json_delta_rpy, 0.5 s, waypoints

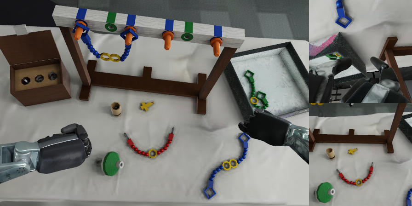R 374 -319 113, 53 3 -85, 9 99 9, 32, tips 9 13 127, 9 75 144, -2 35 87, -18 32 83, -36 29 82. L 308 137 198, 59 -20 -79, -32 -95 0, 21, tips -8 13 126, -5 65 144, 4 34 85, 21 31 80, 37 31 78. Camera 154 1 757, 40 -7 -91, -1 -100 7

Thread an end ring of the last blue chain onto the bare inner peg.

{"right": {"position": {"x": -4.8, "y": -8.0, "z": -13.9}, "rotation": {"roll": -4.8, "pitch": 2.2, "yaw": 1.8}, "grip": 0.29, "thumb": {"thumb_x": 0.0, "thumb_y": -0.6, "thumb_z": 0.0}, "index": {"index_x": 0.0, "index_y": 0.7, "index_z": 0.0}, "little": {"little_x": 0.0, "little_y": 0.0, "little_z": -0.1}}, "left": {"position": {"x": -0.1, "y": 0.3, "z": 0.1}, "grip": 0.29, "thumb": {"thumb_x": 0.0, "thumb_y": 0.1, "thumb_z": 0.0}, "index": {"index_x": 0.0, "index_y": -0.2, "index_z": 0.0}, "middle": {"middle_x": 0.0, "middle_y": 0.0, "middle_z": -0.1}, "little": {"little_x": 0.0, "little_y": 0.0, "little_z": -0.1}}}
